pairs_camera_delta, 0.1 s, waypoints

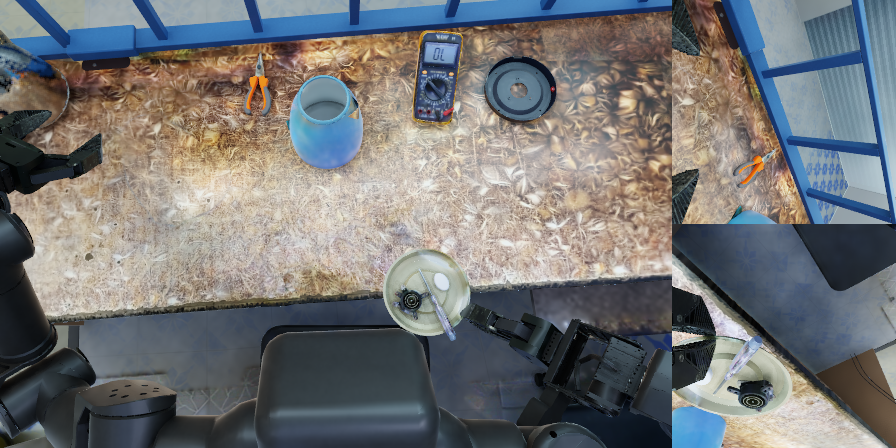R 230 156 819, -54 -15 83, -67 -52 -53, 4. L -423 -174 788, 35 -61 71, 91 40 -10, 95. Camera 1271, -2 -21 -98

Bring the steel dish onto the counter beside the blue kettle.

R: position x=-12 y=-9 z=-4 rotation rx=+0.0 ry=-0.2 rz=-0.3 grip=-4
